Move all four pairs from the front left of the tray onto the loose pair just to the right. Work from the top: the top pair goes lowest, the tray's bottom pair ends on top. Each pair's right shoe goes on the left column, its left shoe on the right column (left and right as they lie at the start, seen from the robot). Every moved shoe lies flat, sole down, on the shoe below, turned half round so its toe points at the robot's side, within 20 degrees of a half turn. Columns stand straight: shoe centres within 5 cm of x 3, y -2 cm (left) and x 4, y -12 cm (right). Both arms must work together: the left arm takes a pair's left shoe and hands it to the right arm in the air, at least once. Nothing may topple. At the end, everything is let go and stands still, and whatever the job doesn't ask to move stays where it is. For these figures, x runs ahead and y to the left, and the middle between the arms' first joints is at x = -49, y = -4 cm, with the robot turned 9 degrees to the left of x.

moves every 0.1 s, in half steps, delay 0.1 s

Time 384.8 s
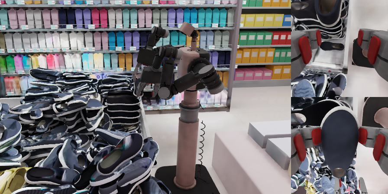C521 R489647725476595480597522489069e505592787 L500650666477582552597513522081e528623599

R481514508494534495490 L498526502495482491500
R483512508494530495490 L500522502497484492500
R489508505496520498490 L500514502499490494500
R489508505496520498490e499516488 L498514502499488494500
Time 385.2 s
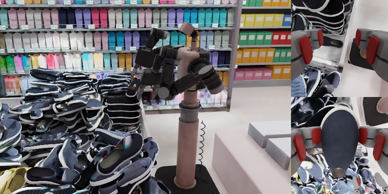C521 R485650727474595482592519467069e505594787 L499654667476585547594508533084e528624602

R487510507496526496490e500520486 L498516502497484494500e502506520
R494508503496520496490 L500514500496490496500
R494506503494524497490 L502512502499488494500
R490508503494532497490 L500512502499482490500
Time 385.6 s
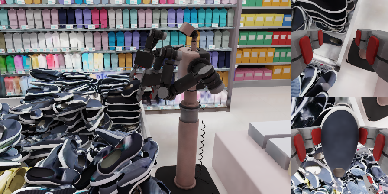C521 R483651727473595483585515449069e505596786 L499657667475587543590504543084e528625605

R494504501498518500490 L500508502499490494500
R498502502496520500490 L500506500499490494500
R496504502492532497490e502516482 L500508500499482492500
R496504502492534499490e504518478 L500506500499482490500
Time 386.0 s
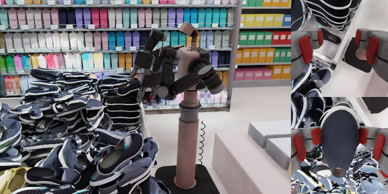C521 R482652728471595485575512435069e505597785 L499659667476588540586500551084e528625607

R498506502494534499490 L500506500499482490500
R496504500494532499490 L500504502499480490500
R498502502492534499490 L500506502501482490500e496490496
R498502502492534501490 L498506500501482490500e497490490
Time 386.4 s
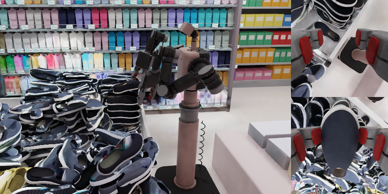C521 R481653729468594488552507415069e506599780 L499661667478591536576493565085e528623609

R496504500492534501490 L498506498499482490500
R496504500494534501490 L500504500501482492500
R496502502494534501490 L500504502501482490500
R498502502494534503490 L500506502501482490500
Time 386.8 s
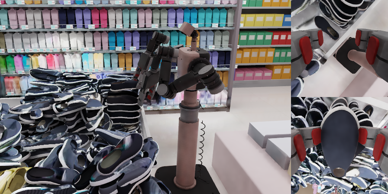C521 R480654729464593492527502404068e507600777 L499662667480592533565487575085e527622609

R498504502494532503490 L500504500503482492500
R498502500496518502490 L500502500503490494500e497496490
R498502500 L500502500503492494500e497494488
R498502500 L498504498501486492500
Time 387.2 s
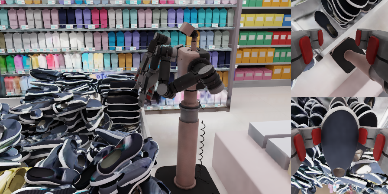C521 R479654729462592495512500401068e507601775 L498663666481593533556483581085e527622609

R498502502 L500504500501490494500
R498502502 L500504502503490494500
R498502502 L500504500503486492500
R498502502 L500502500503490494500
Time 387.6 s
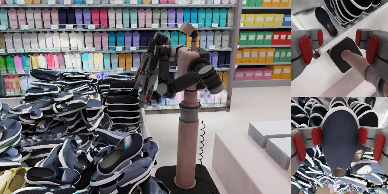C521 R479655730462592495512500401068e507601775 L498664666483593532548479585085e527622609

R496502502 L500504500
R496502502 L500504500
L500504500
R498502502 L500504500e497498488
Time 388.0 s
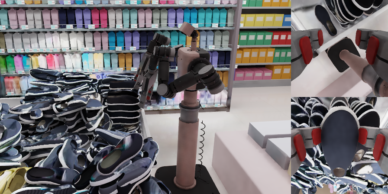C521 R478655730461592496512500401068e507601776 L498664666484593533545478586085e527622609

R496504502 L500504500e498498486
R498502502 L498504498
hold
hold
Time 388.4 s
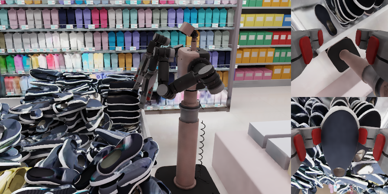C521 R478655730462592496512500401068e507602776 L498665666484593533545477586085e527622608

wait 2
R492508499500502498490
R486514500
R486514502502502496490
R486514502
